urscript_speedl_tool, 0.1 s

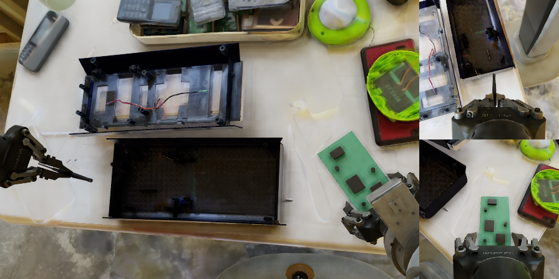R -17 844 110, -28 86 43, 84 0 54, 69. L -476 774 147, 34 93 -11, -30 -1 -95, 7. Camera 853, -29 93 22, 96 29 0

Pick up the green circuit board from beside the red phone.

speedl(in_tool([-0.013, 0.005, 0.000, -0.03, -0.11, -0.01]), a=5) # right
rq_move(182) # right
speedl(in_tool([-0.083, 0.001, 0.074, -0.03, -0.07, 0.08]), a=5) # left
rq_move(255) # left
